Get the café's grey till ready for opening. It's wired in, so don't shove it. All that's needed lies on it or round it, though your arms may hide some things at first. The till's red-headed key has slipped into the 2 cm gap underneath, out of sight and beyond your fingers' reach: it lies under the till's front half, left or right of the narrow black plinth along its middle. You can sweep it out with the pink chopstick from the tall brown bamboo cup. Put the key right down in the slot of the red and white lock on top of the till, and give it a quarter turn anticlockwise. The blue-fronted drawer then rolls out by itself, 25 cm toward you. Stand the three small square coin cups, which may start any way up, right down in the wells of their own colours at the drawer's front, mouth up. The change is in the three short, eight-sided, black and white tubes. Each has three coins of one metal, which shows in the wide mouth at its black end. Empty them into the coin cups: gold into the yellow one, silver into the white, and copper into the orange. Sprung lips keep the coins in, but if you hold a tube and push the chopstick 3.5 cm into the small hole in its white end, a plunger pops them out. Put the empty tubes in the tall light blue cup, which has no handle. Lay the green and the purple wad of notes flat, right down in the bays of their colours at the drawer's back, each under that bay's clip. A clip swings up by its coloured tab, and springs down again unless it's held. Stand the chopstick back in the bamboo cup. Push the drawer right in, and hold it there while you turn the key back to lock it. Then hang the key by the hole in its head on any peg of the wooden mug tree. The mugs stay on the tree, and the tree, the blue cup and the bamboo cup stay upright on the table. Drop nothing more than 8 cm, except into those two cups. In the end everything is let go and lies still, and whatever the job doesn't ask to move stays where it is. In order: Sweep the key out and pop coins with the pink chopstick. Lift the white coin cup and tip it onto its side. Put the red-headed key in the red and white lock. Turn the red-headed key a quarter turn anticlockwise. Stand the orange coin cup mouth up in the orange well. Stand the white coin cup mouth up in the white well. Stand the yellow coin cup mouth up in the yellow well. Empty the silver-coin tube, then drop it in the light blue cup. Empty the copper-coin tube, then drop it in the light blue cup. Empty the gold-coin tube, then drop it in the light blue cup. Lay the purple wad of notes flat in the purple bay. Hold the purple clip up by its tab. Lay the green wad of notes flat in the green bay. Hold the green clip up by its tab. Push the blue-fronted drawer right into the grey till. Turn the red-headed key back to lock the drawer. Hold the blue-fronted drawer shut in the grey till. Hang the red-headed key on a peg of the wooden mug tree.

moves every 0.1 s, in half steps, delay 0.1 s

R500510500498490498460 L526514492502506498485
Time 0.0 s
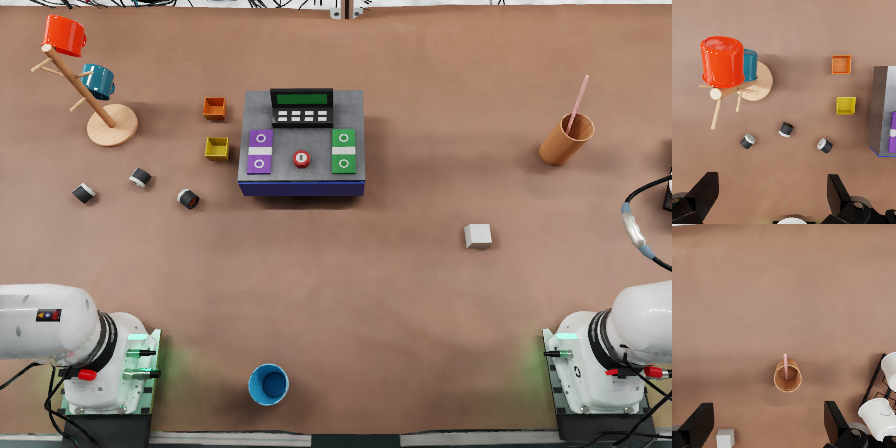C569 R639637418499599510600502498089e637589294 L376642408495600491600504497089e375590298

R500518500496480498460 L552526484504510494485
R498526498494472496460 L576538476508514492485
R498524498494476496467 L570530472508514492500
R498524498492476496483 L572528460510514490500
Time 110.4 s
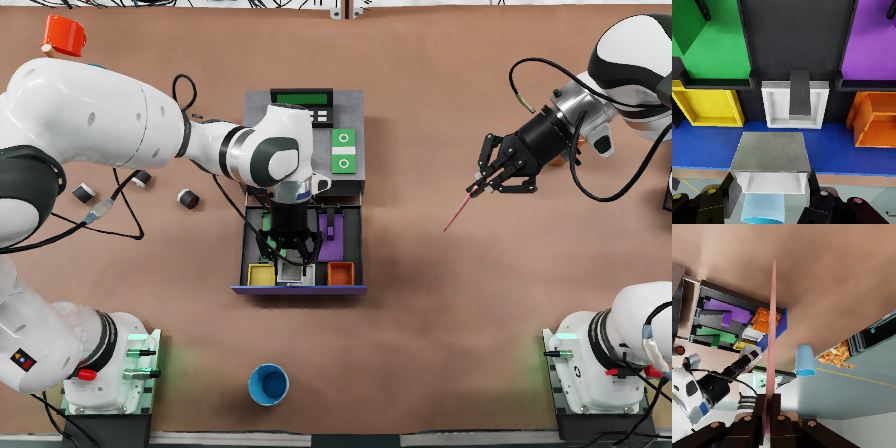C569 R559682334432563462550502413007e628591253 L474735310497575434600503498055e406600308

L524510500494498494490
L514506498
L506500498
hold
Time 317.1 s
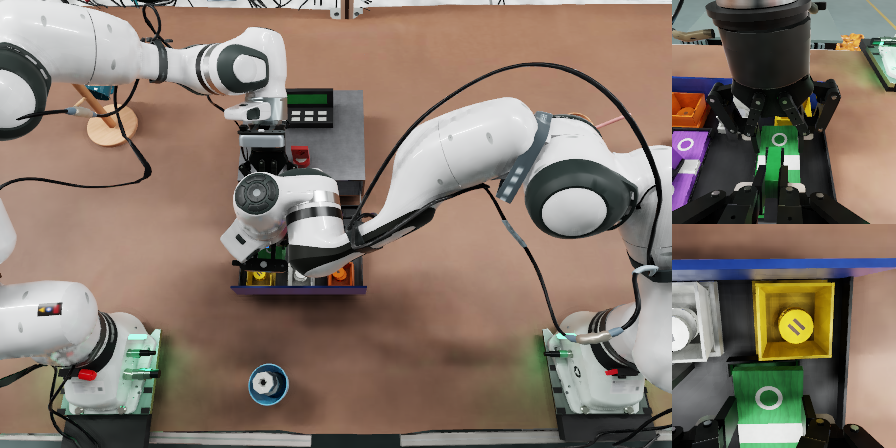C569 R460747331492599508400491500054e577635320 L461730349497560420400496500013e382622343

L498502498490498492490
L498502498490498492490
L498502498490498492490
L498502498490498492490
R504502502 L498502498490498492490
R506504506 L498502498490498492490
R508508508 L498502498490498492490
R510510510 L498502498490498492490
R510516508 L498502498490498492490
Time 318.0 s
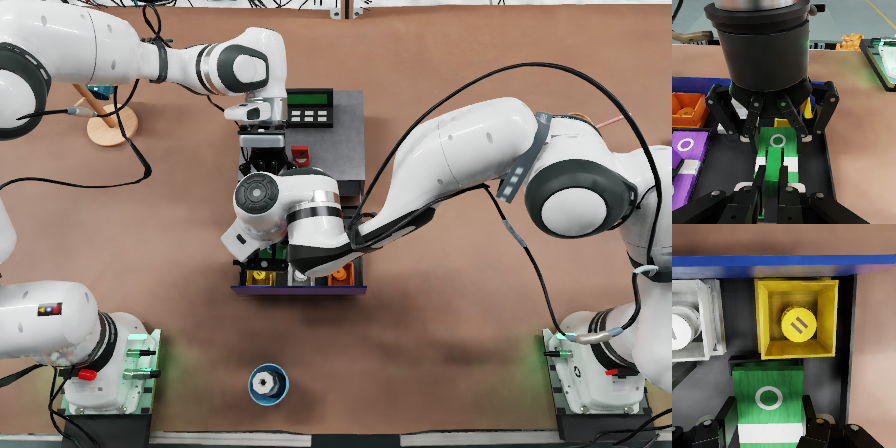C569 R460748331492599509400492501054e577635320 L461730349497560420400496500013e382622343

R508520504 L498502498492498492490
R506520502 L498502498492498492490
R504518500 L498502498492498492490
R502518498 L498502498492498492490
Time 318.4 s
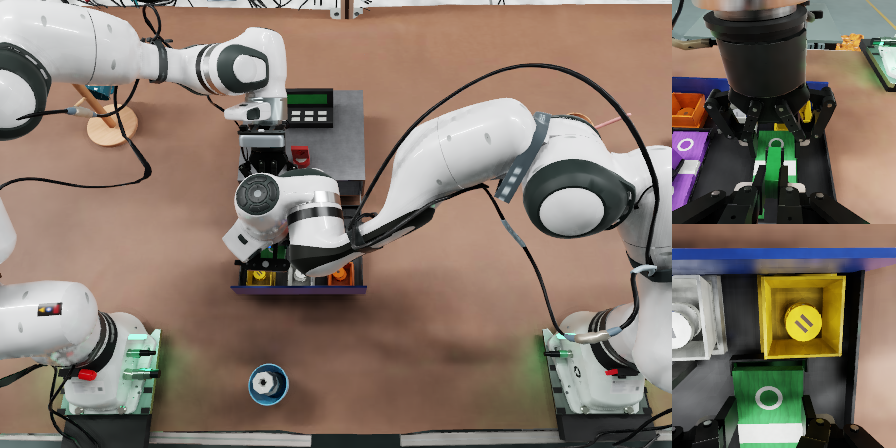C569 R461749332493599509400493500054e577636320 L461730349497560420400496500013e382622343

R502516498 L498502498492498492490
R502514498 L498502498492498492490
R502512498 L498502498492498492490
R502510500 L498502498492498492490
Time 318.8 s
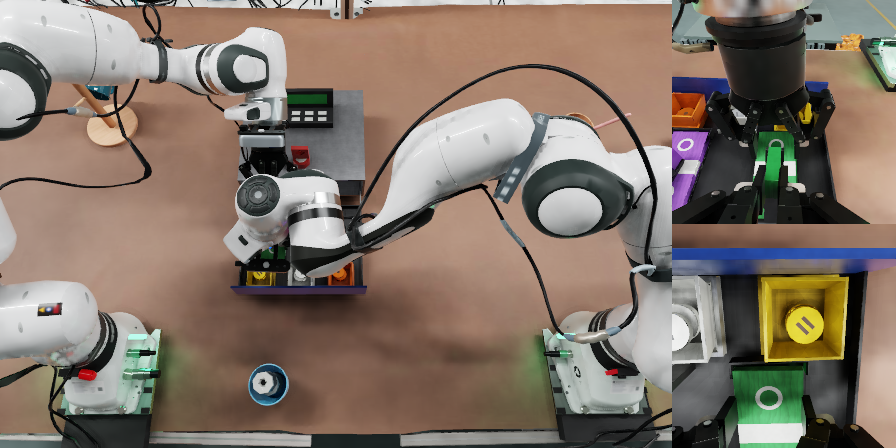C569 R461750331493599509400493500054e577636320 L461730349497560420400496500013e382622343

R502510500 L498502498492498492490
R502510498 L498502498492498492490
R502506498 L498502498492498492490
R502502498 L498502498492498492490
L498502498492498492490
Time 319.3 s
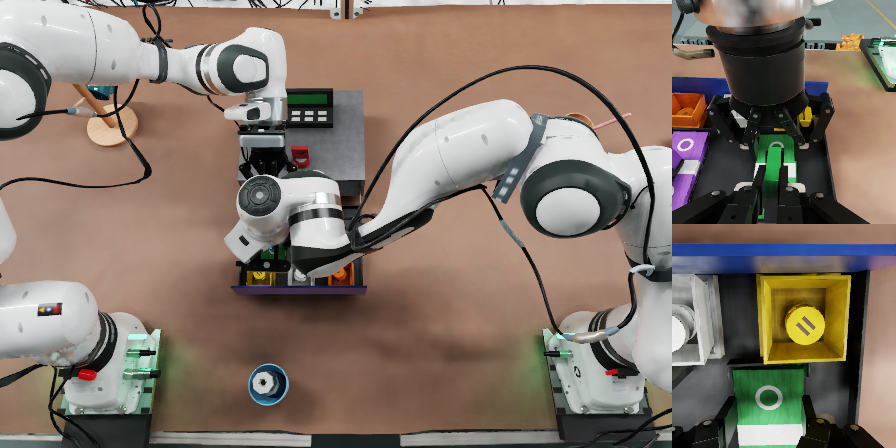C569 R461751332492599508400492500054e577637321 L461730349497560420400496500013e382622343

L498502498492498492490
L498502498492498492490
L498502498492498492490
L498502498492498492490
R502500498500500500514 L498502498492498492490
R502500498500500500514 L498502498492498492490
R502500498500500500514 L498502498492498492490
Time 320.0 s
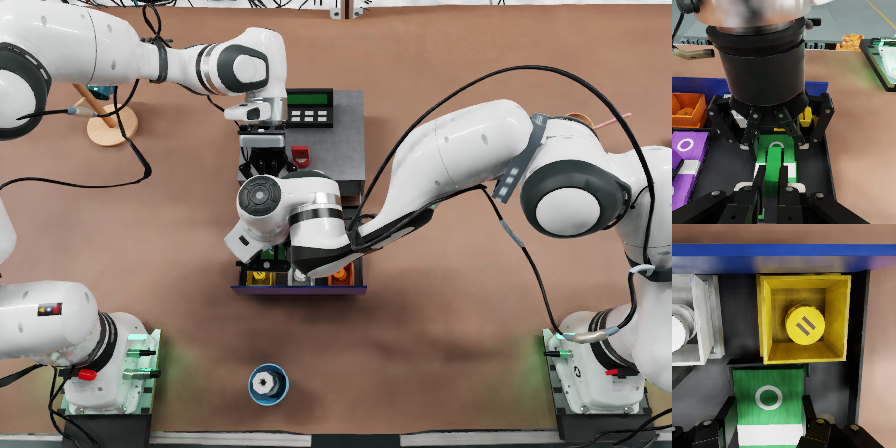C569 R461751332492599508400492500056e577637321 L461730349497560420400496500013e382622343

R502500498500500500510 L498502498492498492490
R500494500 L498502498492498492490
R498490500 L498502498492498492490
R498490500 L498502498492498492490
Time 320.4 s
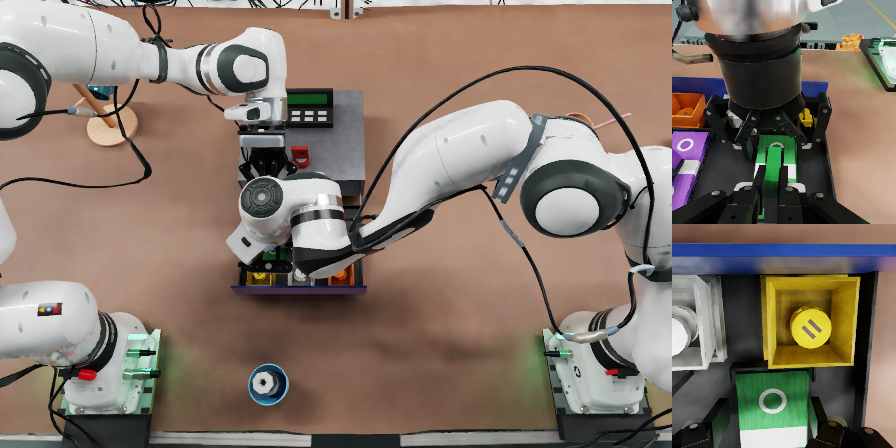C569 R461752331492599508400492500068e577637321 L461730349497560420400496500013e382622343

R498490500 L498502498492498492490
R498490500 L498502498492498492490
R498490500 L498502498492498492490
R498492500 L498502498492498492490
R502466496 L498502498492498492490
R504440492 L498502498492498492490
R506438492 L498502498492498492490
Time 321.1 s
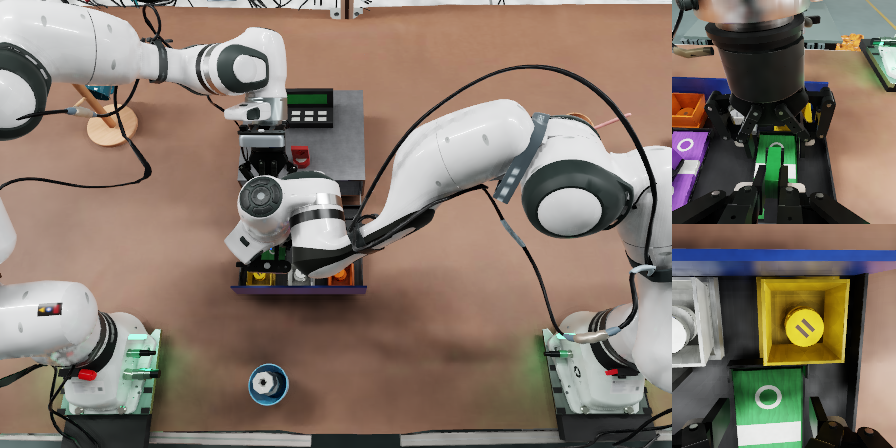C569 R460750331491599509400491499068e577635320 L461730349497560420400496500013e382622343

R522430478 L498506492504500492490
R536430464 L498508486516500492490
R546436456 L498510482524500492490
R556436450498502496500 L498514478534500492490
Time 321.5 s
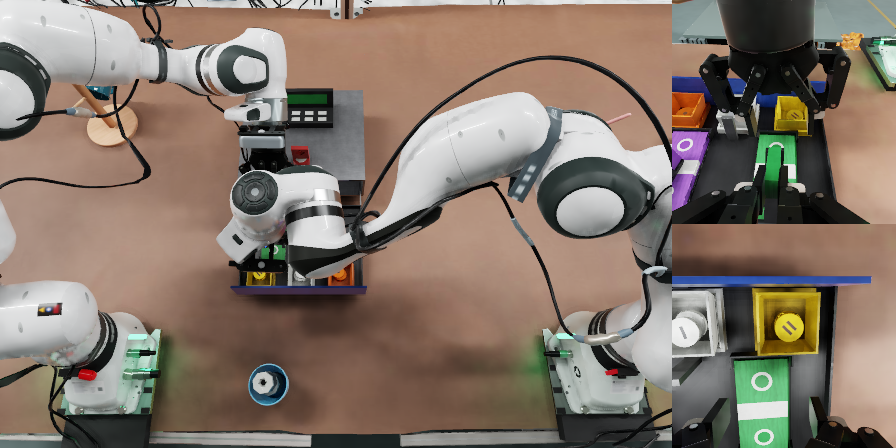C569 R459739328490599510401490499068e579630319 L461730348497562421400496501013e382621342

R562436446498502496500 L498516476540500492490
R564440446498504494500 L498518476540500490490
R570446444512504492460 L498520476546500490490
R576450442526504490460 L498524474552500492490
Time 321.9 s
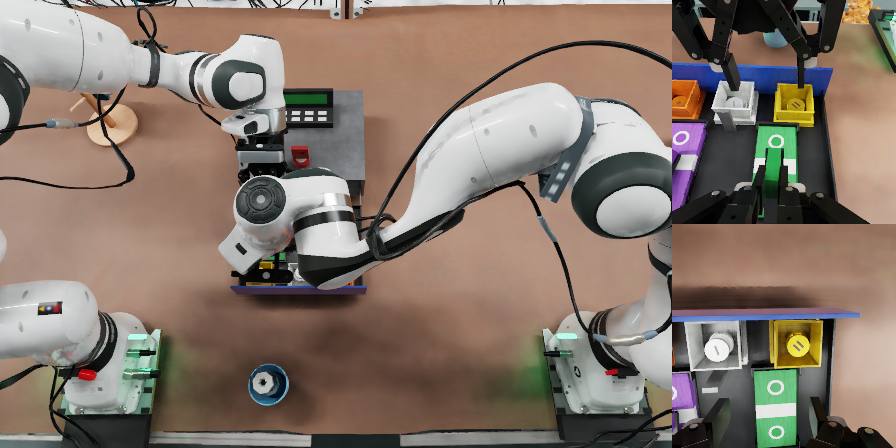C569 R464729321490599510401490499068e584621315 L461732346497574433400496500013e382611333

R564466456524504492460 L498520482542500492490
R566480454530502492460 L498520486540500494490
R568492456532502492464 L498518488540500494490
R570502456534502492472 L498518490538500494490
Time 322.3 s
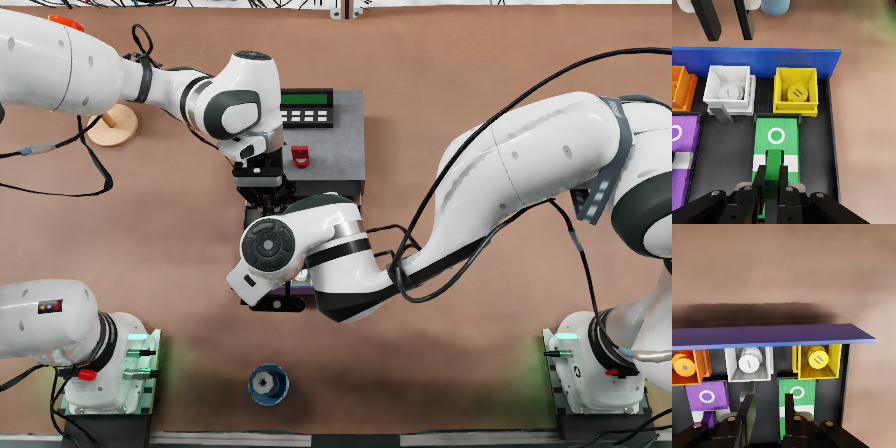C569 R472723311494598521400494499022e587612308 L461734342498586449400497501013e384602322

R570516452534502494484 L498518492540500494490
R568524454536502494500 L498518492542498496490
R566530456534502494500 L498518494542498496490
R558544464534502496500 L498518496544498496490
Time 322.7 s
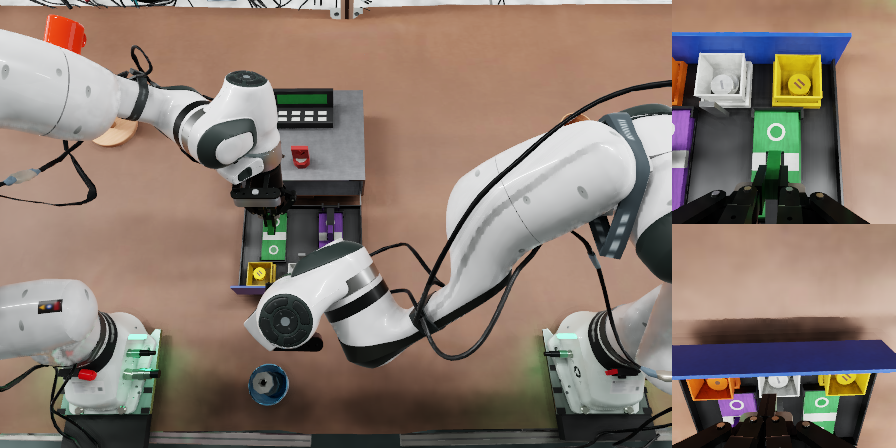C569 R481727301497593536400497499000e588608300 L461737340498593464400499501013e386596313

R548554470532502496500 L498518496544500498490
R540558478530502496500 L498516498542500498490
R526548486522500496500 L498512500534500498490
R512550494514500498500 L498508502528500498490
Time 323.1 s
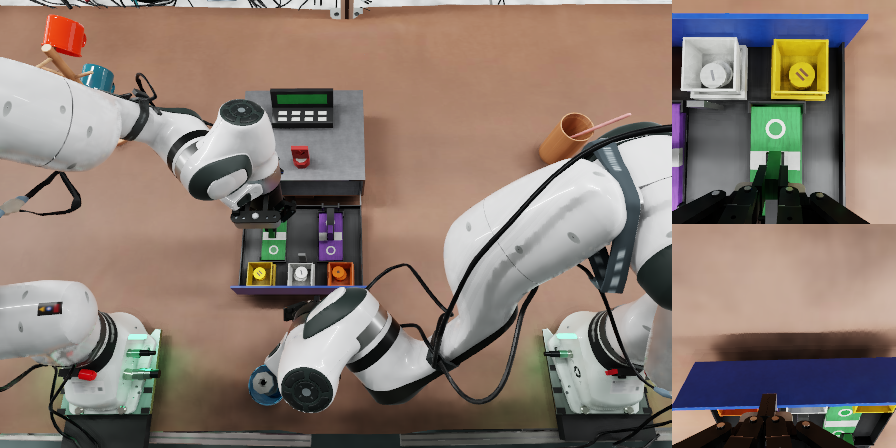C569 R489734295499587550400499500000e585609294 L461740339499598482400499500013e388593304

R504550502508500498500 L498506502524500498490
R500552508506500498500 L498504502522500498490
R500550508 L498504502520500498490
R498544504 L498502502518500498490
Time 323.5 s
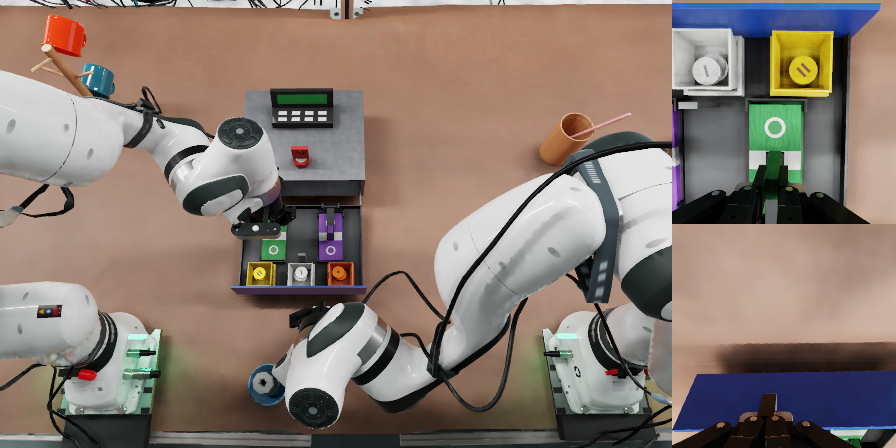C569 R491739295500584554400500500000e582611293 L461742339499600491400499500013e389592301

R496538500504500500500 L498502504516500498490
R492532498 L498502504514500498490
R492528498 L498500504514500496490
R490522498 L498504502522500496490
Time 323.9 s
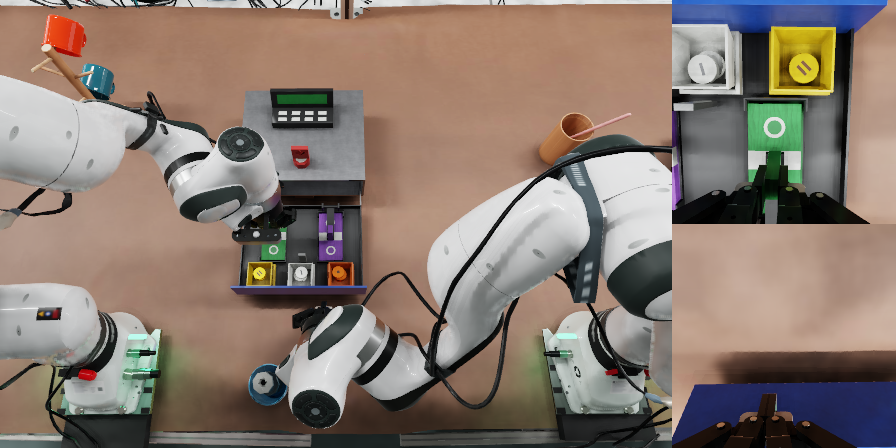C569 R492743295500584555400500500000e580613294 L461742338498600495400498500013e390592300

R490518500 L498510502530500496490
R488516500 L498508502526500496490
R488514500 L498502500516500496490
R488514500 L498496504508500494490
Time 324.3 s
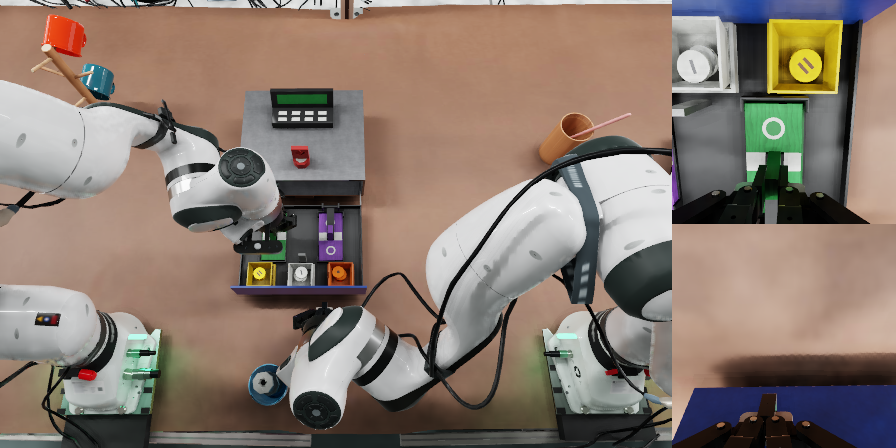C569 R492744295500583555400500500000e579614294 L461744338497600506400497500013e391592300

R488514500 L498496504506502494490
R490514498 L498496504506502494490
R492510498 L498496504506502494490
R494506498 L498496502506500496490
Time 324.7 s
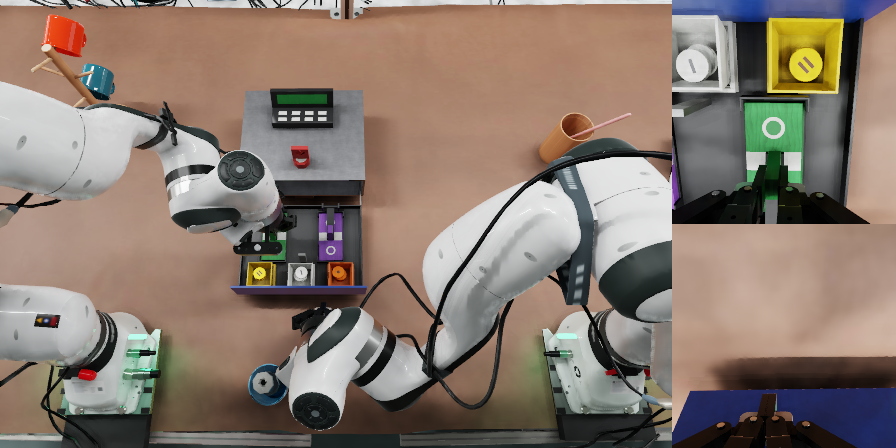C569 R491746295500583555400500500000e578614294 L461744338498600507400498500013e391592299

L498496502
L498496502
R502496502
R504496502
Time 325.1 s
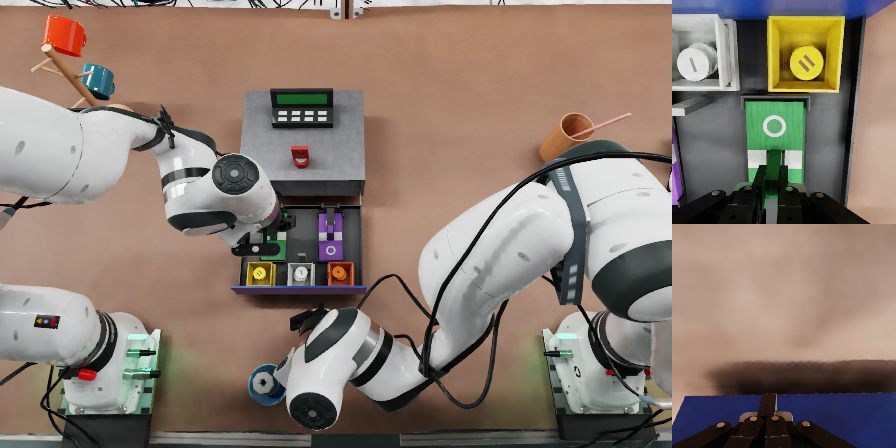C569 R490747295500583555400500500000e578616294 L461744338500600509400500500013e391591298

R504496502
R504496502
R504496502
R504496502
R502496500
R502496500
R502496500
R502496500
R502496500
R502496500
R502496500
R502496500
R502496500
hold
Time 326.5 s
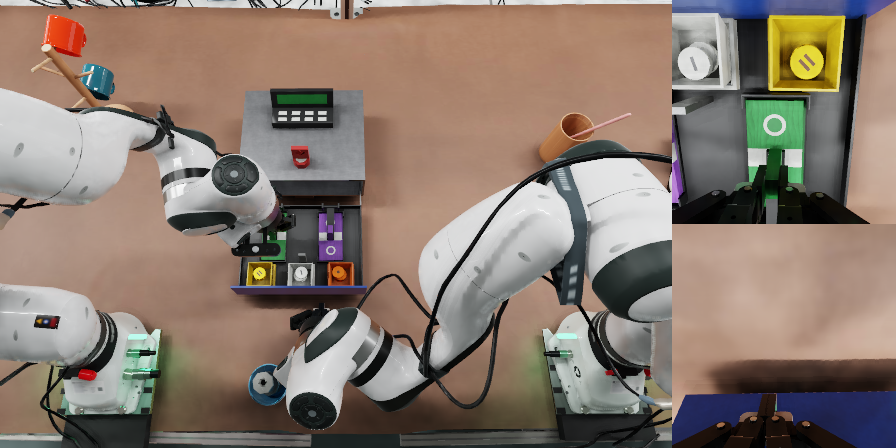C569 R490746295500583555400500500000e578615294 L461743339500600509400500500013e391591297

hold
R504500500
R504502498
R504502498
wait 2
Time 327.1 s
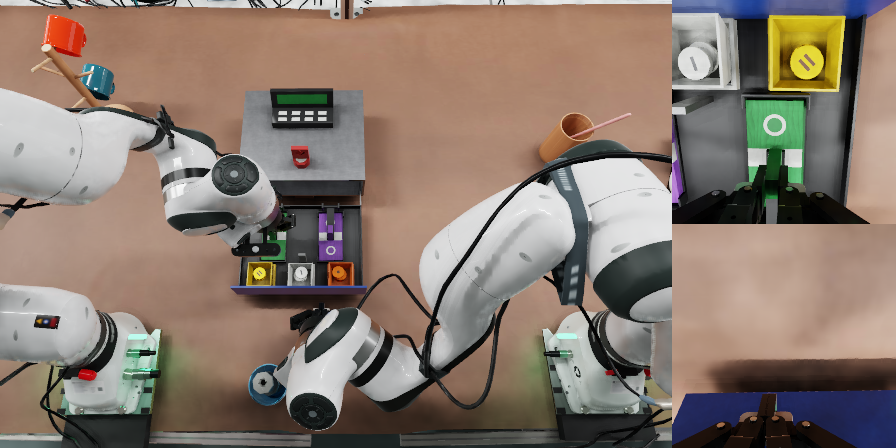C569 R490746295500583556400500500000e578615294 L461743339500600509400500500013e391591297

hold
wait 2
L498502500498500500525
L498502500498500500525
L498502500498500500525
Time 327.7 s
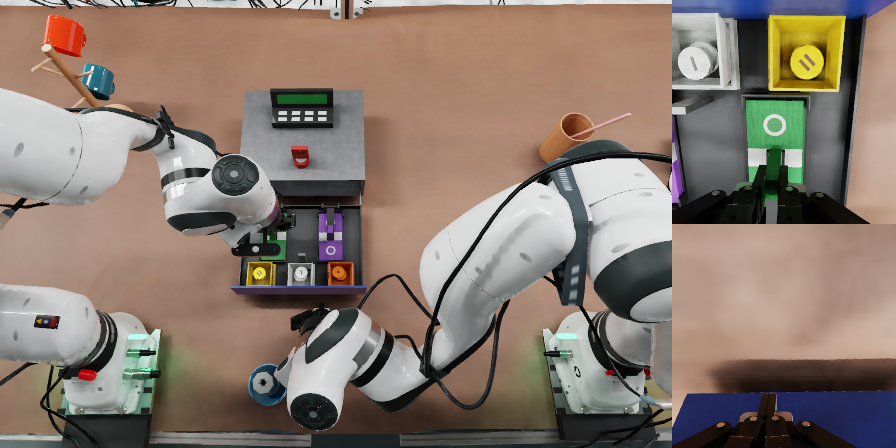C569 R490746295500583556400500500000e578615294 L460743339499600509400499500018e391591297

L506500500500502498514
L512498502
L514498500
L514498500
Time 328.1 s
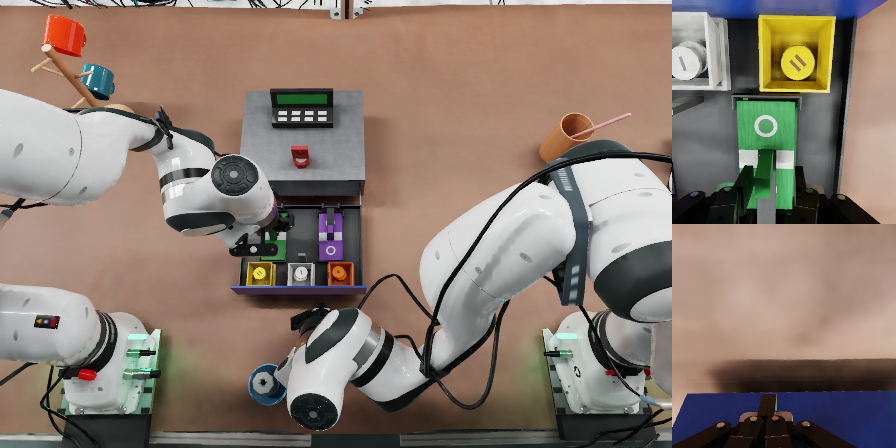C569 R490746295500583556400500500000e578615294 L459744339498600509400498499038e391591297

L514498500
L512498500
L510498500
L508500500
L506500500
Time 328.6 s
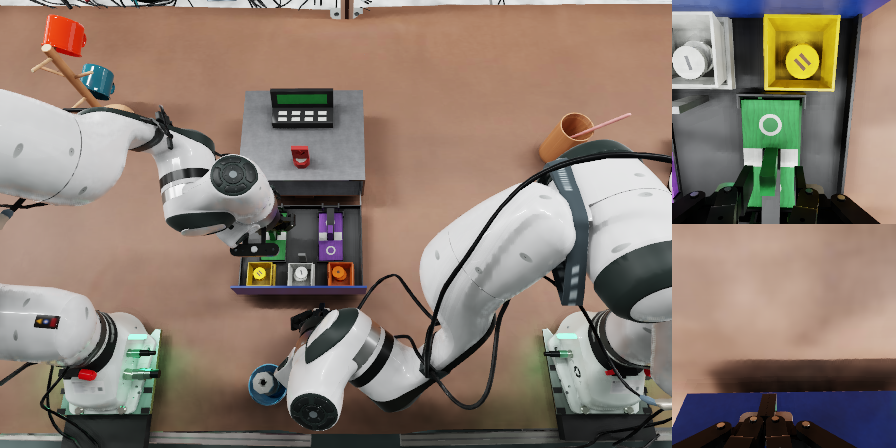C569 R490746295500583556400500500000e578615294 L460743339500600510400500500038e391591297

L506472504498496500500
L506444510496490500500
L502416518498486500500
L490426522502488504500
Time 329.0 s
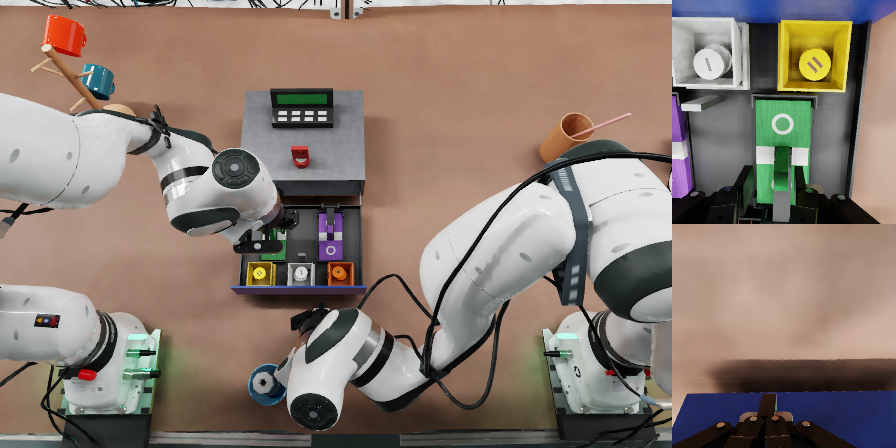C569 R490746295500583556400500500000e578615294 L463740339502600507400502498038e391590293

L488424530504476506500
L492424534500462504500
L496442526496466502500
L504444528494458500522
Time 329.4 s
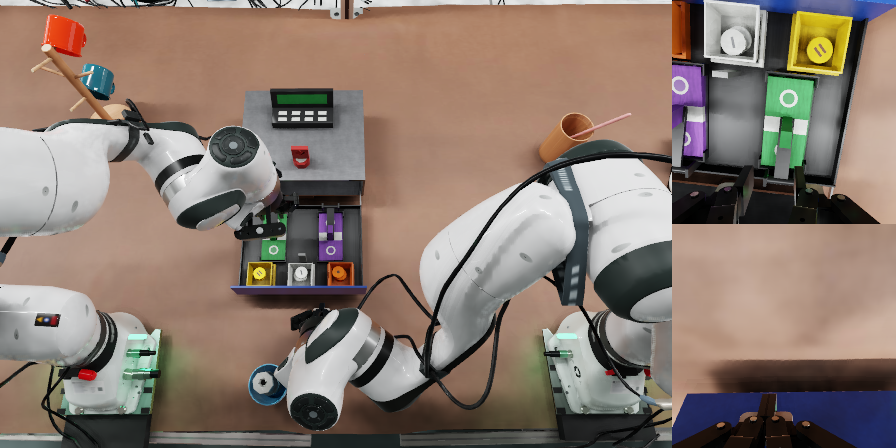C569 R490746295500583556400500500000e578615294 L463729344499600509401501488038e391588281

L504448530492450498522
L508452534490442498521
L508454534490438496508
L510460532490436496500
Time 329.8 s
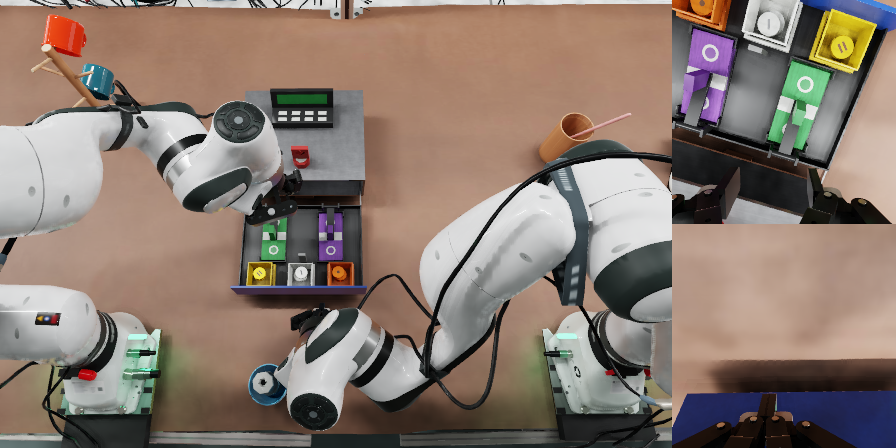C569 R490746295500583556400500500000e578615294 L464721349498600509406501467059e391588278

L512468528488436496500
L514474526488438494500
L518480524488438494500
L520488522488438494500
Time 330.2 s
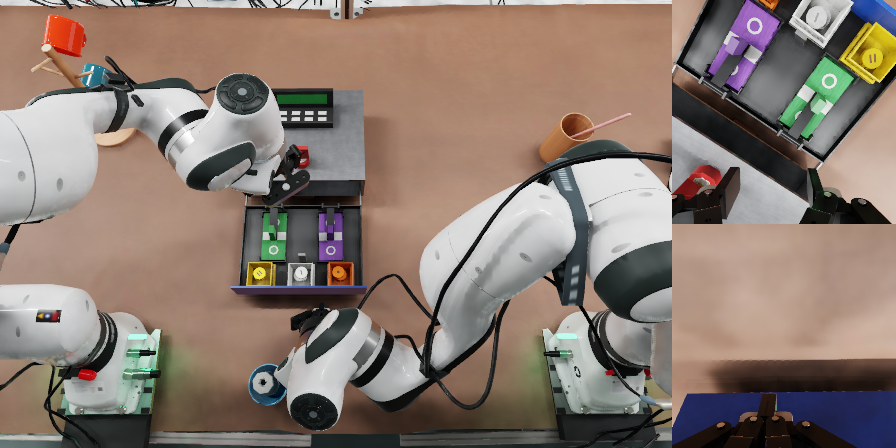C569 R490746295500583556400500500000e578615294 L465714355497600508420503441059e391588279

L522492520486440494500
L524498522486440494500
L522500524486440494500
L522502524488440496500
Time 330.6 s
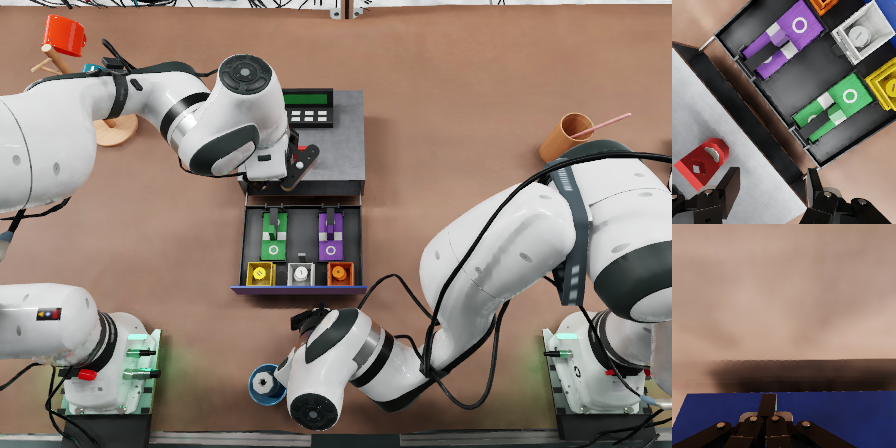C569 R490746295500583556400500500000e578615294 L467711358498600507441504419059e391588281

L520504524488440496500
L520506522488442496500
L518506522488442496500
R500500514 L516506522488440496500
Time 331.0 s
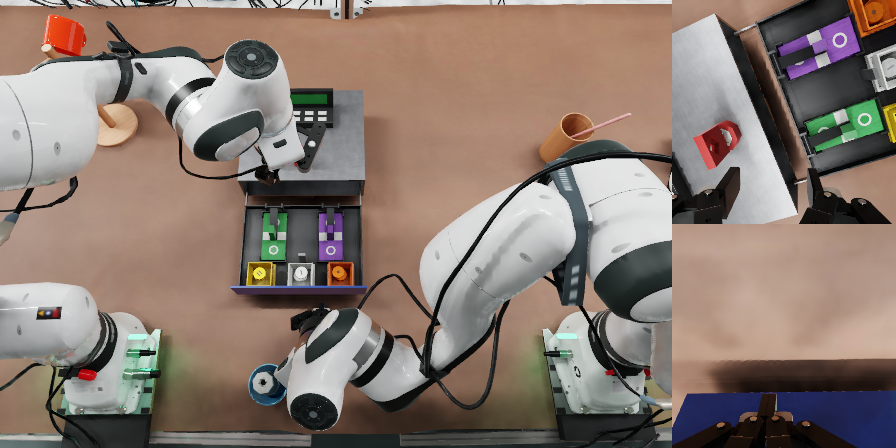C569 R490746295500583556400500500000e578615294 L470710362499600506467505406059e390589287

R500498526 L514508524488440496500
R500498538 L512508524488440496500
R500498546 L510510524490440498500
R500496550 L510512524490440498500
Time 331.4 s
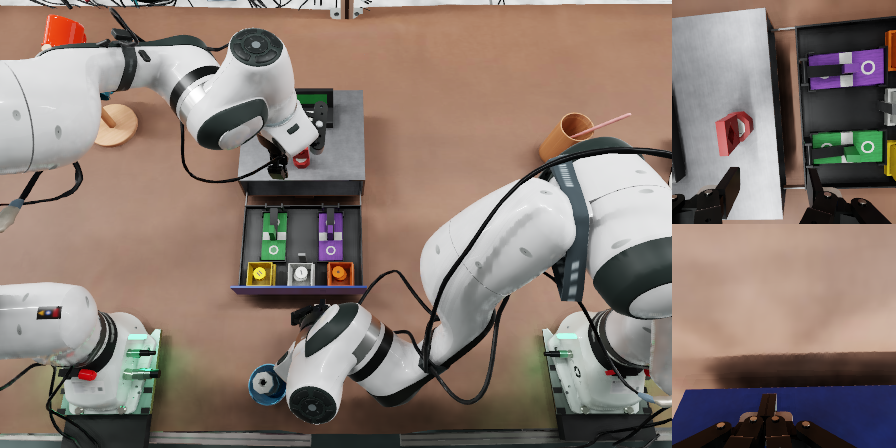C569 R491746298501583555400500501000e578615295 L471708365499600505496505400059e390589291

R498496552502496498500 L512514522490440498500
R498496566 L514514518488442498500
R496494580 L514516516488442498500
R496494594 L514516516490442498500
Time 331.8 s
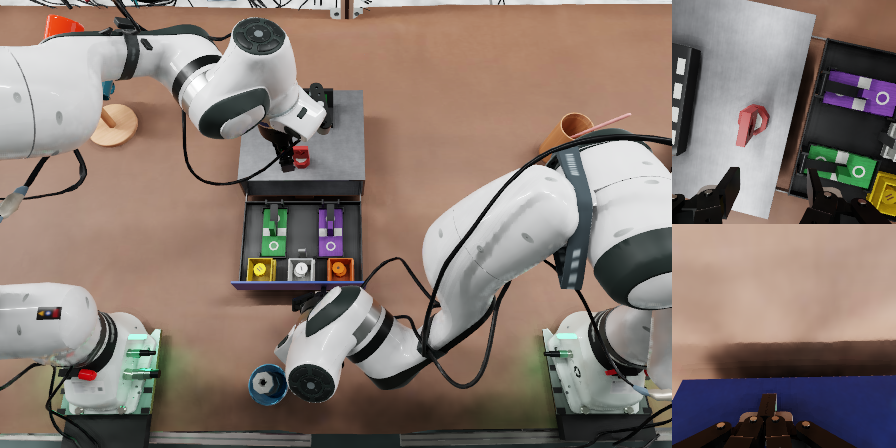C569 R491746305502583555400501502000e580614297 L472708368500600505525505403059e390590295

R496494602 L514518516490442498500
R496494602 L512518516490440498500
R496494600 L512518516490440500500
R496494596 L510520516490440500500
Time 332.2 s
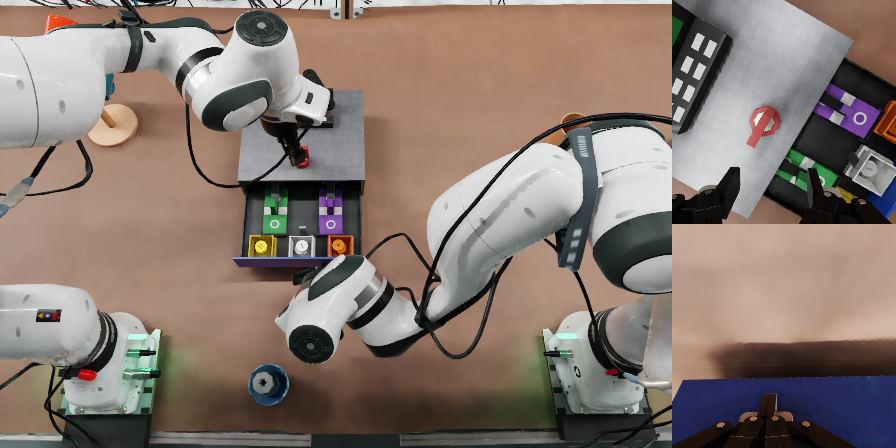C569 R491745319502583555400501502000e582614301 L474708371500600504552503415059e390591298

R494494596 L512520516490442500500
R494492596 L512522516490442500500
R492492598 L510522518490442500500
R488492598 L510522518490442500500
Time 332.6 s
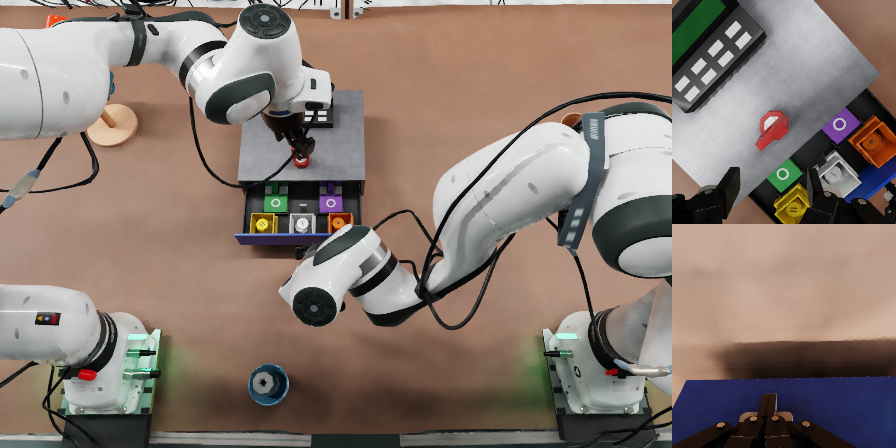C569 R492744333502584555400501502000e584613305 L475708373501600504574502433059e390592301

R486492598 L510522518492442500500
R484494574 L508522512492458502500
R482496566 L506524510492462502500
R482500558 L506524508490464502500
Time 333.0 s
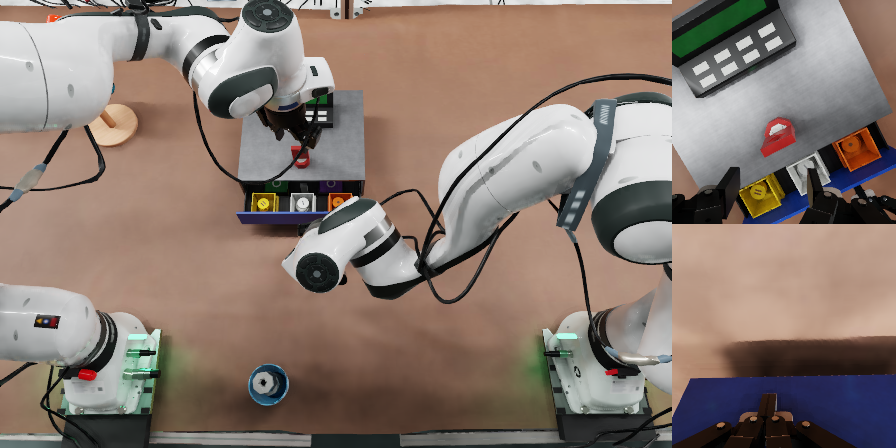C569 R493743345502584555400501502000e586613309 L476708375501600504589501454059e391593303

R480500556 L504522510490466502500
R480502550 L504522510492472502500
R480504546 L504522510492472502500
R480506542 L504524508492472502500
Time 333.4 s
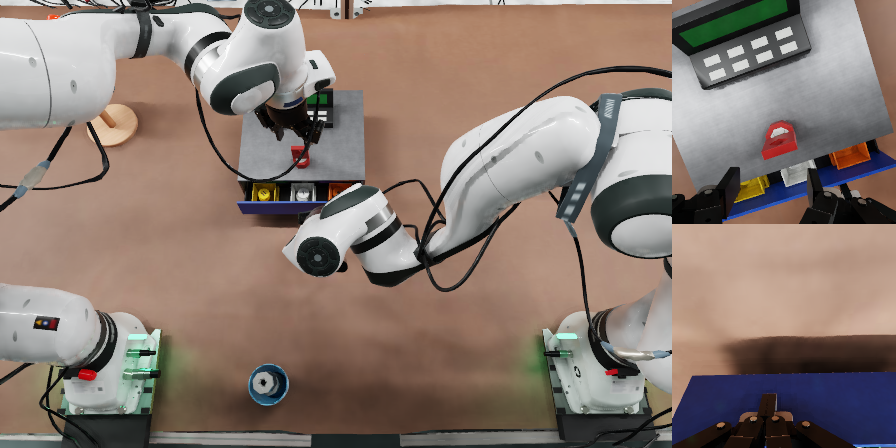C569 R493742351502583555400501502000e587614310 L476708376501600504594500467059e391593304

R480508538 L504524508492472502500
R480510536 L504524508492474502500
R480512534 L504524508492474502500
R478512528 L504524510492464502500
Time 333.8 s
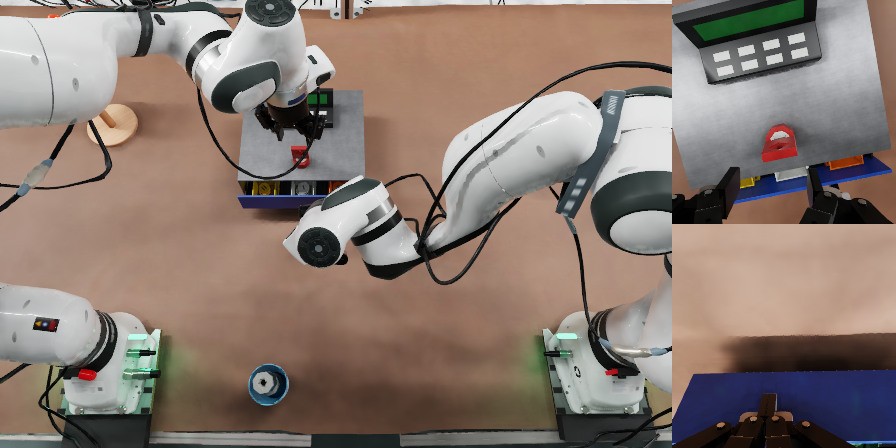C569 R493741355502583555400501502000e588614311 L477708377501600504598500479059e391594305

R478514524 L506526514492454502500
R478514518 L504526512492464502500
R478514516 L504526508490478502500
R478514516 L502526504490488502500
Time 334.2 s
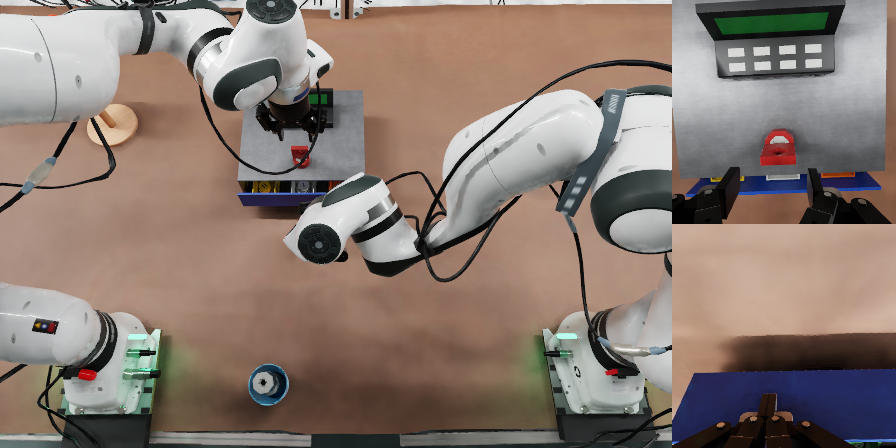C569 R493741356502583556400501502000e588614311 L478708379501600504600499495059e392594306

R478514516 L500524502492492504500
R480514514 L500524502492492504500
R486514510 L500524500492494504500
R492508506 L502520502492496502500
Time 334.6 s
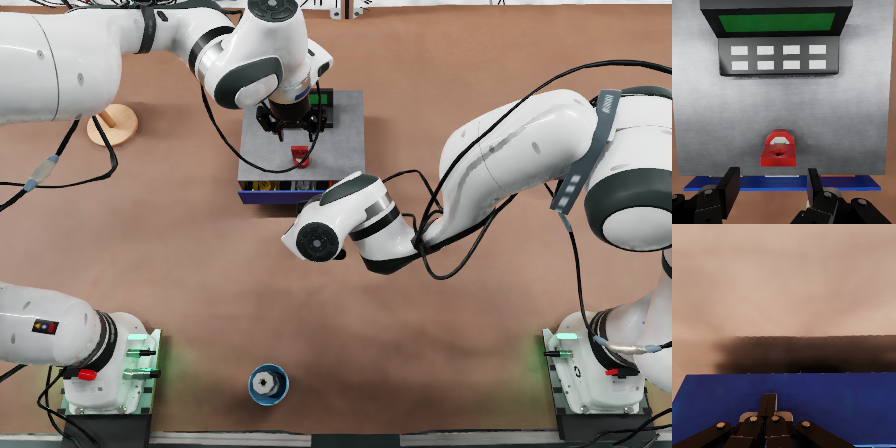C569 R491742358501583556400501500000e587615312 L477709379500600503600500498059e392595307

R496502500 L504516504
L502508504
R502494496
R502494496 L500496498
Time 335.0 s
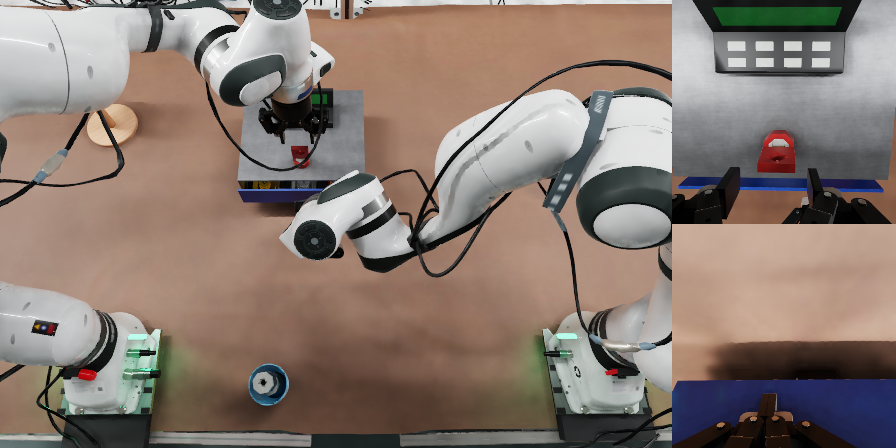C569 R490744358501583556400501500000e586617313 L478712379500600499600500500059e393597310

R502494496 L498494498
R502494496 L498494496
R504494498 L496494498
R504494500 L494496498
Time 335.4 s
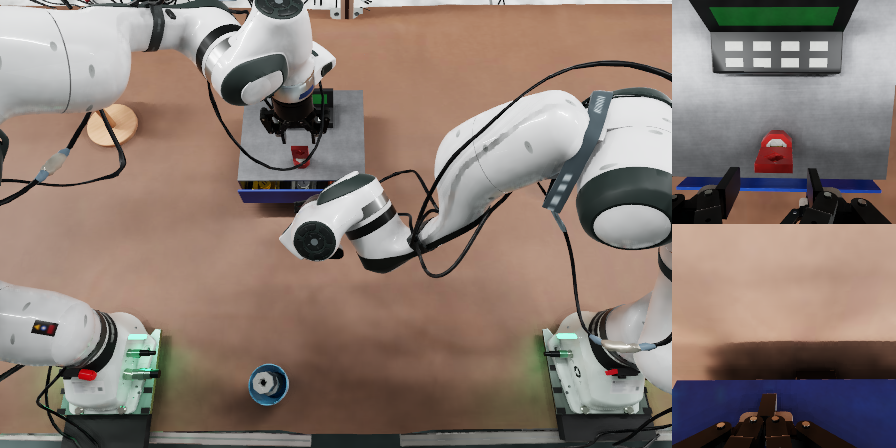C569 R490744358501583556400501500000e586617313 L478711379500600499600500500059e393597311

R504494500 L494496498
R504494500 L494496498
R504494500 L494496498
R506496500 L494496498
R506498500 L494496498
R506500500 L494498498
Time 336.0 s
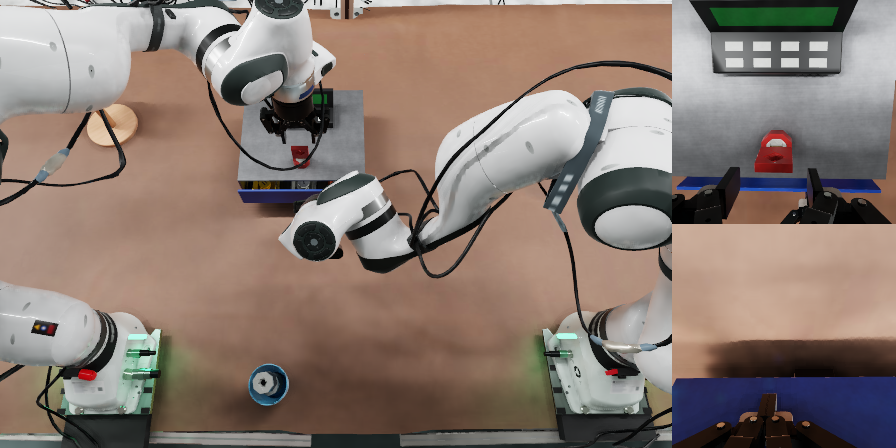C569 R490743358500583556400501500000e586617313 L478711379500600499600500500059e393597311

R506500498 L494500498
R508502498 L494502498
R506502498 L496502498
R506500500
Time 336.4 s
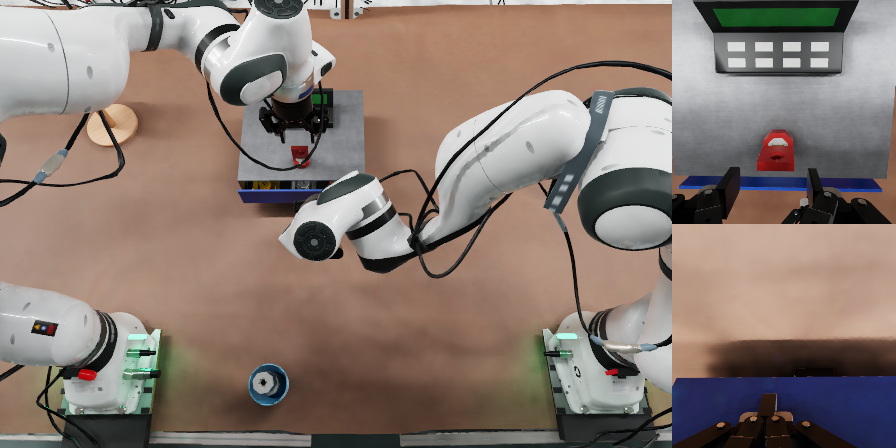C569 R490743358500583556400501500000e586616313 L478711379500600500600500500059e393596310

R504500500
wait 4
R500500506 L502516500
R500500512 L502530500
R500500510 L502528502
